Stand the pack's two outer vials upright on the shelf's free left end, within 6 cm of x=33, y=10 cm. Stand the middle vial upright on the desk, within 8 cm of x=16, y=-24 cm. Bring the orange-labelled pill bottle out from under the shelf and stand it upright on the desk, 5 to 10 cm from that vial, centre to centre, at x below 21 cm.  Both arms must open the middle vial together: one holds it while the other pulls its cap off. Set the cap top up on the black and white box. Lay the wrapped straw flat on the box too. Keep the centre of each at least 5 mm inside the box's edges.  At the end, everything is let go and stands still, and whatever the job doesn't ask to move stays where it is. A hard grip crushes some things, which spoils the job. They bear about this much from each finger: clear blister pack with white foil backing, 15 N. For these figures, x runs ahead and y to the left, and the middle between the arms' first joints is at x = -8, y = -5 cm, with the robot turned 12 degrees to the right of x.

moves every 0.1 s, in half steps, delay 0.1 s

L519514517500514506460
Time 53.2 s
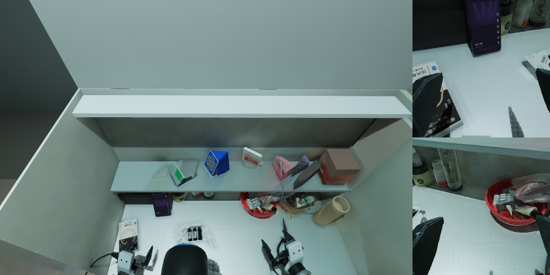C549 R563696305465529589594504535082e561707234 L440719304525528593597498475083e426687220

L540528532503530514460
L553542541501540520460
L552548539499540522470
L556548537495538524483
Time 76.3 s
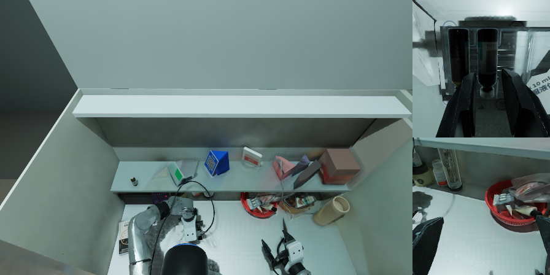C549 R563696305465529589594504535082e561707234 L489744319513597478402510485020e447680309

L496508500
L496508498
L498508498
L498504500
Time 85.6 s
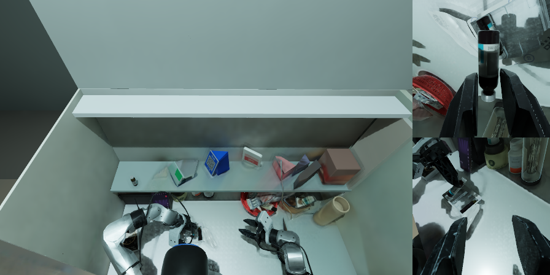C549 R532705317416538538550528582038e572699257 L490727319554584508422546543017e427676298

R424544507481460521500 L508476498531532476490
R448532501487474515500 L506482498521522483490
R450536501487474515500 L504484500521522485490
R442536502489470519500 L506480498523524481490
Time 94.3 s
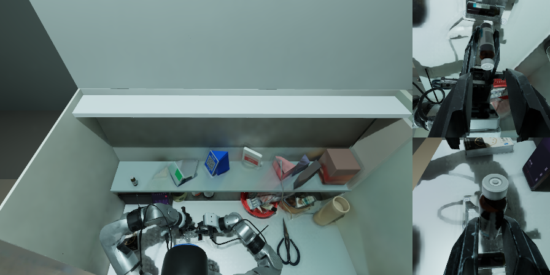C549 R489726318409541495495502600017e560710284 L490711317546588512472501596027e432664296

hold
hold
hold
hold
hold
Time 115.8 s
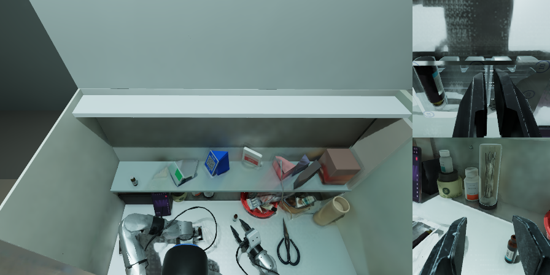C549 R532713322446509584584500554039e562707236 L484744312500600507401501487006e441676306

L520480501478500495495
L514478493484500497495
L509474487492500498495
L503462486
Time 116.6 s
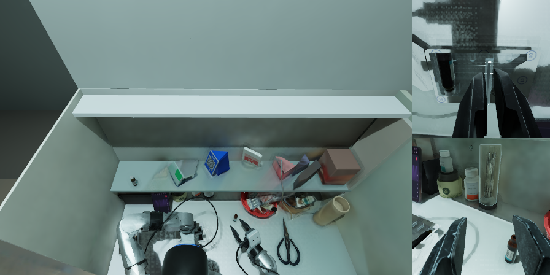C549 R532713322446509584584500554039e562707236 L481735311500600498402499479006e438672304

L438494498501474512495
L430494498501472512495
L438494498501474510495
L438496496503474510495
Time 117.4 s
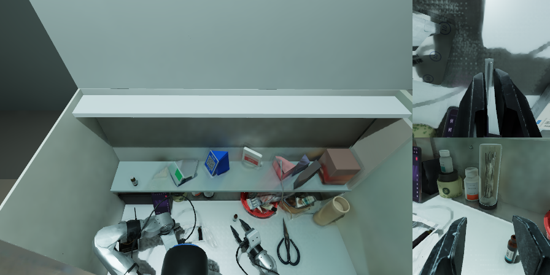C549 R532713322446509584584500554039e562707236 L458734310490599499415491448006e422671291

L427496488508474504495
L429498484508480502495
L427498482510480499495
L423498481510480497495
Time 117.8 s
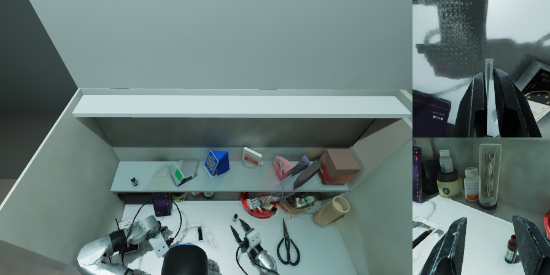C549 R532713322446509584584500554039e562707236 L444733308491600503426495433006e415673278

L423504485508480498495
L425506489506482498495
L431508492504482500495
L452508495502488500495
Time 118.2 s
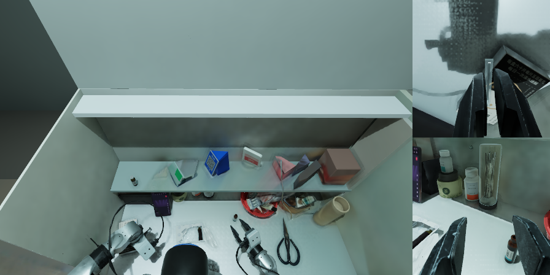C549 R532713322446509584584500554039e562707236 L431734306492599507436500423006e411676265

L464514496500492500495
L472520498498492500495
L474522498498492500495
L480520499500494500495
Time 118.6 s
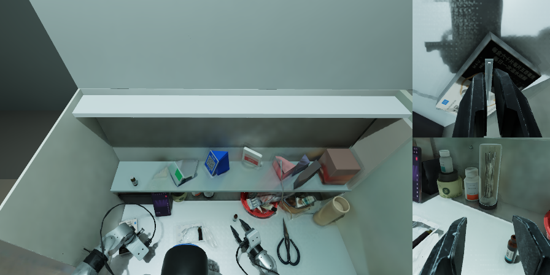C549 R532713322446509584584500554039e562707236 L426737305492599507440501420006e411677261

L484516499500494500495
L486512497
L490514499
L494516498
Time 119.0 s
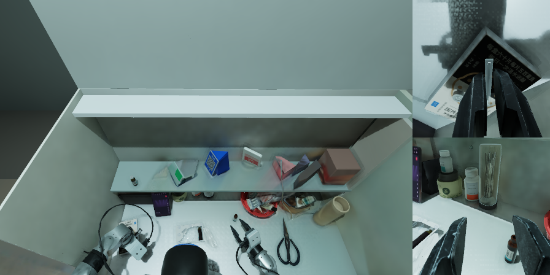C549 R532713322446509584584500554039e562707236 L424739306492599507442501419006e411677262

L496512498
L498510498
L498510498
L498508498
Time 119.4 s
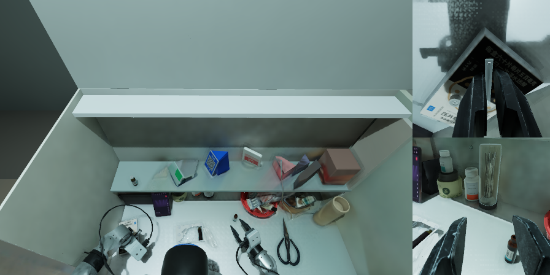C549 R532713322446509584584500554039e562707236 L423741305492599507442501418006e411677262

L500504500
hold
hold
hold
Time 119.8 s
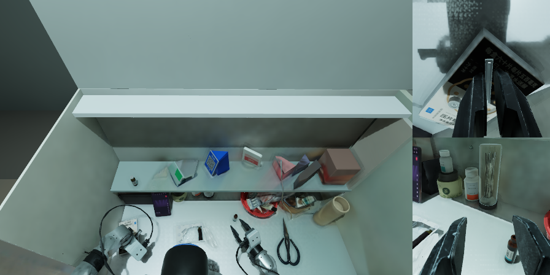C549 R532713322446509584584500554039e562707236 L423741305492599507442501418006e411677262

hold
L500502498500500500524
L500502498500500500524
L500502498498500500518
L498502494498500500505
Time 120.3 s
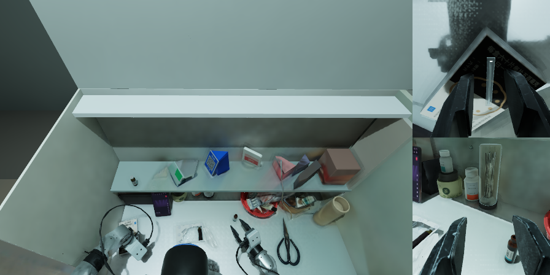C549 R532713322446509584584500554039e562707236 L423741306492599508442502418028e411677262

L500502494
L500502496
hold
L500498498
L500492498
L500482498
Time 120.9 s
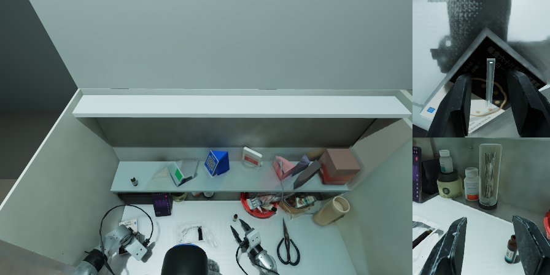C549 R532713322446509584584500554039e562707236 L423741306492599507442501419029e411677262

L500472500
L504460504
L504452508
L534462504504508496500
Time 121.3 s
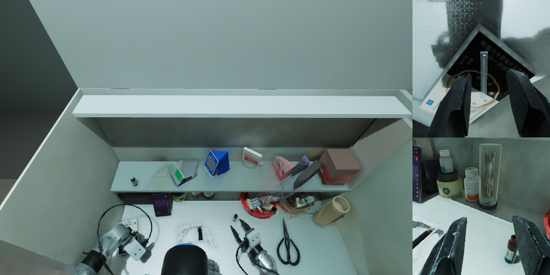C549 R532713322446509584584500554039e562707236 L423736305491599506442499419029e411677261

L564474502504516496500
L586484501502524496500
L562488502502516498500
L560490506500514498500
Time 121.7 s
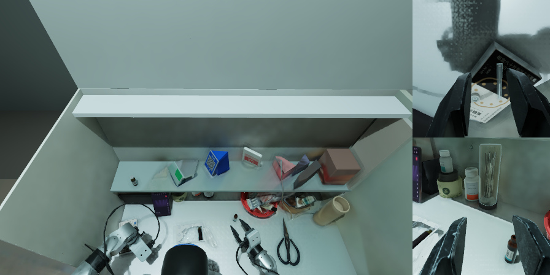C549 R532713322446509584584500554039e562707236 L434733304493600507433500426029e411676265

L567492514498516498500
L583492517496522498500
L557492513498512498500
L557494517496510498500
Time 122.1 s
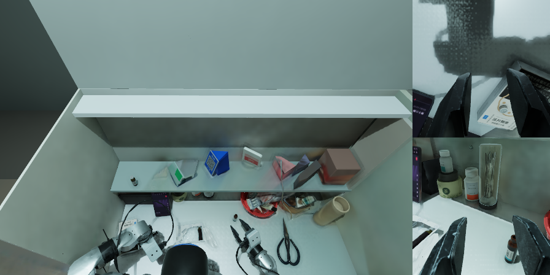C549 R532713322446509584584500554039e562707236 L445733305493600504424497435029e414673276

L566496524492514496500
L580496531490520497500e544498590
L549494523494508496500e527504552
L554492525496510492500
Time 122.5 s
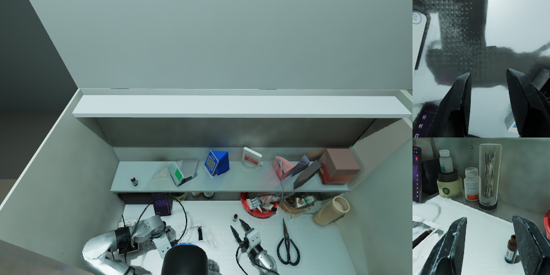C549 R532713322446509584584500554039e562707236 L456734308493600496417492444029e420672288

L564490530495518488500
L572494528493522486500
L574496528493522480500
L578496527493524476500
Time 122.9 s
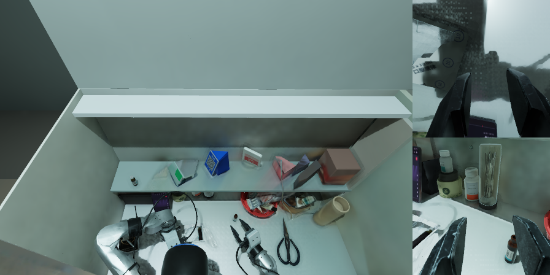C549 R532713322446509584584500554039e562707236 L466735311497600491411493455029e426674297

L561494522497518480500
L563492522497520476500
L571492520494524472500
L561490518497520476500
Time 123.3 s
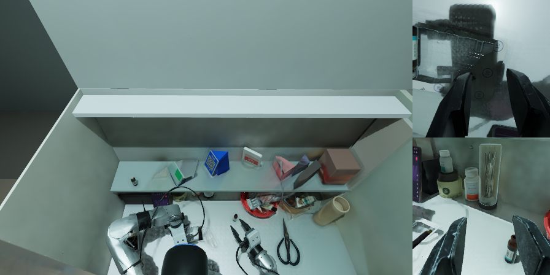C549 R532713322446509584584500554039e562707236 L478736313508598484405502470029e432677302

L553488519499516478500
L551490515499514480500
L553490515499516480500
L541488514501510482500
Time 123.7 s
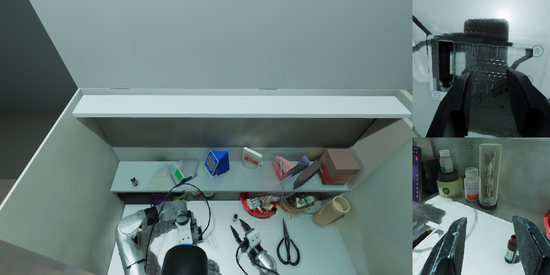C549 R532713322446509584584500554039e562707236 L485737314515597479403511479029e437680306

L533492512501508484500
L527496508501506488500
L525498509503504490500
L523498511504504492500
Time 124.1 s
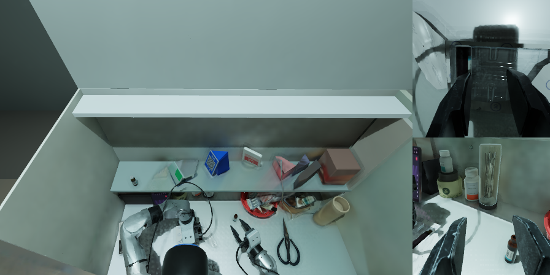C549 R532713322446509584584500554039e562707236 L489739314520595476403516483029e440683307

L523496511504504492500
L521496511504504492500
L519496511504504492500
L515492509504502494500
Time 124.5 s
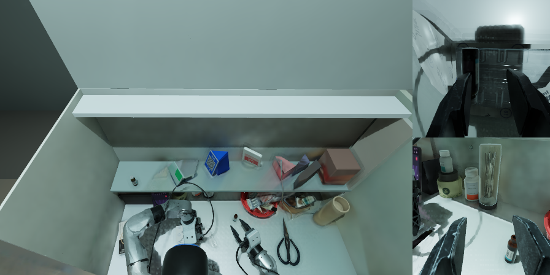C549 R532713322446509584584500554039e562707236 L492741314522594475403519485029e441684308

L513488509504500496500
L511486509506500496500
L509486509506500496500
L509486509506500496500
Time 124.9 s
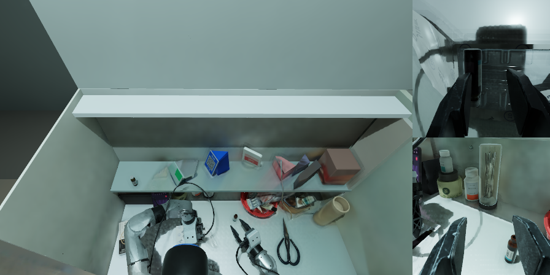C549 R532713322446509584584500554039e562707236 L492741315522594475403519486029e442685308

L509486509504498496500
L506488508
L504490504
L504494502
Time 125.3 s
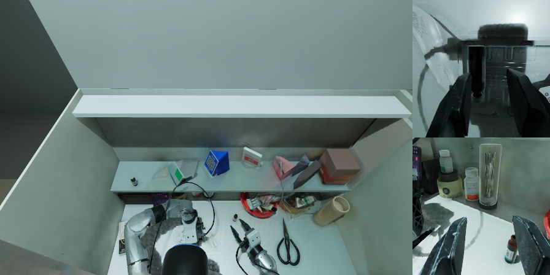C549 R532713322446509584584500554039e562707236 L493740316523594477403520486029e442685308

L502496500
hold
hold
hold
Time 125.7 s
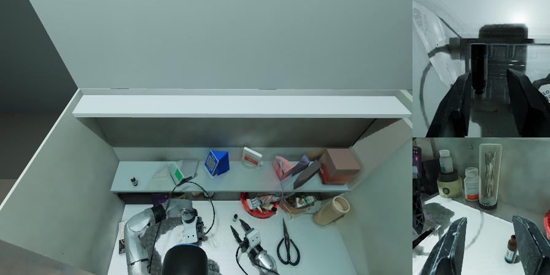C549 R532713322446509584584500554039e562707236 L493739316524594477403521485029e442684308

hold
L502506500
L502512500
L502514498
L498518498
L496522498
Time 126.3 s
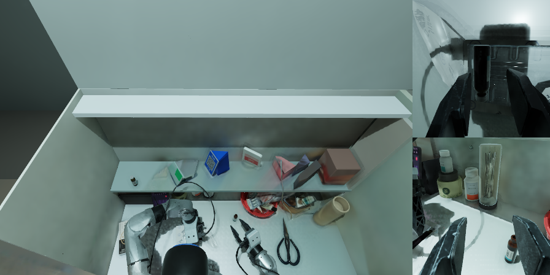C549 R532713322446509584584500554039e562707236 L494740316525594477404522485029e442685308

L496522498
L496520498
L494514498
L490512497
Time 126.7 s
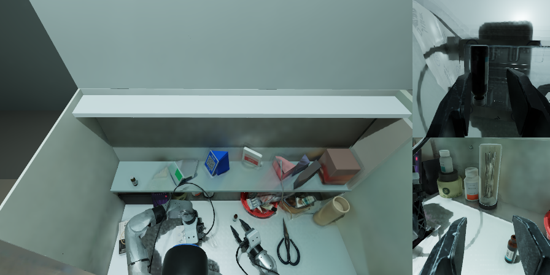C549 R532713322446509584584500554039e562707236 L494742316525594477404522485029e442686308

L486510497
L480508495
L484508495
L482508495
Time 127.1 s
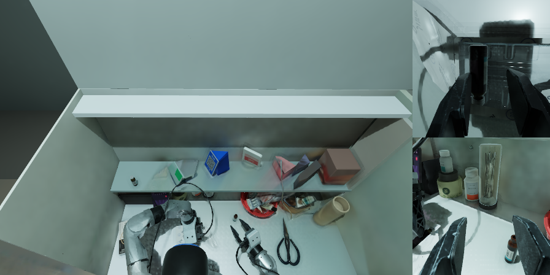C549 R532713322446509584584500554039e562707236 L492742316526594477404522484029e441686308

L482508495498502506500
L482502495499502510500
L486498495497502514500
L494496494497502514500
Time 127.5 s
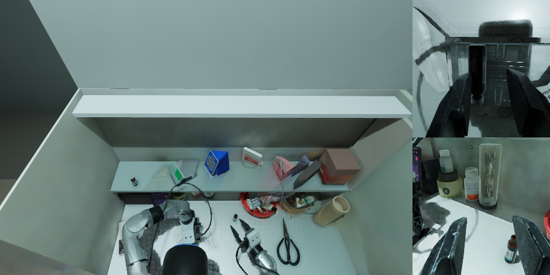C549 R532713322446509584584500554039e562707236 L489742316522595477403519485029e441685308

L504494496497502514500
L508498500497500512500
L510504501497498512500
L508506502499498510500
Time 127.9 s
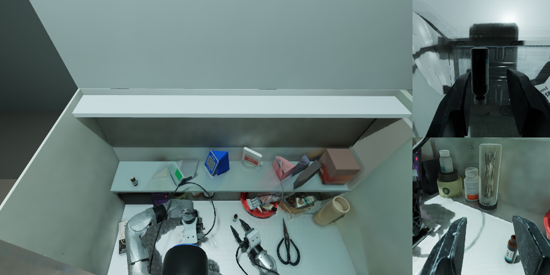C549 R532713322446509584584500554039e562707236 L491741315515596475402512486029e444684309

L504508502498500508500
L500512502498500508500
L500516500498500508500
L498520498498500508500
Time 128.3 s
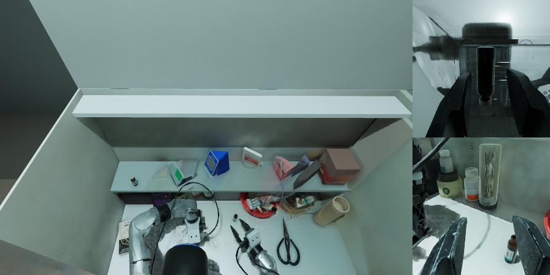C549 R532713322446509584584500554039e562707236 L493742315512596475401509486029e447684309

L494520498498500506500
L492522498e508498502
L494516500e506496502
L496510498
